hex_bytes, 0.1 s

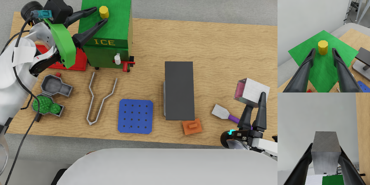R 256 641 139, 28 -2 96, -23 97 9, 34. L -80 524 275, 73 25 63, 65 0 -76, 29. Camera 811, 0 97 24, 100 0 0

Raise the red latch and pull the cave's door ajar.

800800800800800800FFF7DD88B78886B87088B42F
